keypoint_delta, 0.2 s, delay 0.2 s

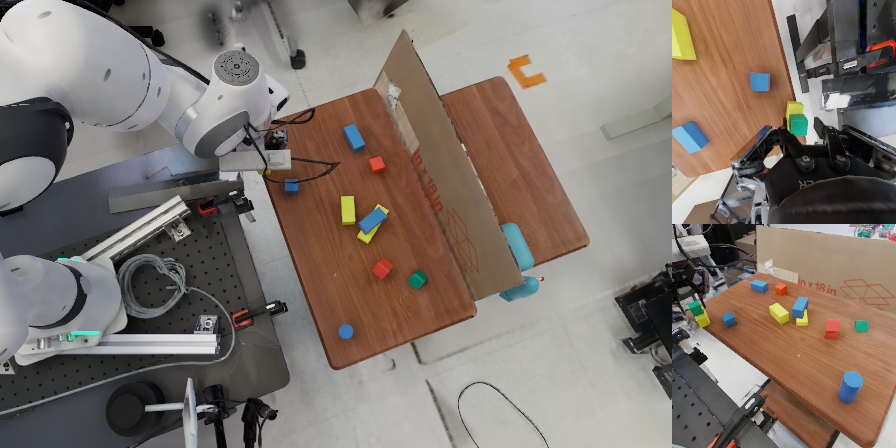R -171 974 417, -6 100 0, -99 -6 -8, 50. Camera 1029, 0 97 25, 100 0 0

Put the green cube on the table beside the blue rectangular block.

R503505505452496496550502504
